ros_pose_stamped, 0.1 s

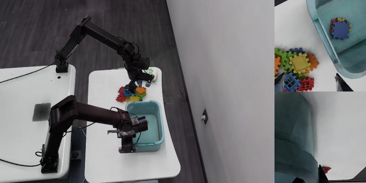R 352 -173 110, 1 39 -92, -100 5 1, 14. L 424 46 161, 17 -24 -96, -49 -86 13, 67. Camera 346 -768 1184, 6 62 -79, 100 -9 0
right_pose: {position: {x: 0.3517, y: -0.1728, z: 0.1097}, orientation: {x: -0.676, y: 0.709, z: 0.142, w: 0.142}}
right_gripper: {position: 0.0137}
left_pose: {position: {x: 0.4240, y: 0.0457, z: 0.1605}, orientation: {x: 0.958, y: -0.246, z: 0.114, w: 0.096}}
left_gripper: {position: 0.0673}

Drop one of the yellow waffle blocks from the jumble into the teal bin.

right_pose: {position: {x: 0.3512, y: -0.1740, z: 0.1079}, orientation: {x: -0.675, y: 0.711, z: 0.139, w: 0.139}}
right_gripper: {position: 0.0098}
left_pose: {position: {x: 0.4176, y: 0.1122, z: 0.1451}, orientation: {x: 0.967, y: -0.212, z: 0.087, w: 0.115}}
left_gripper: {position: 0.0683}
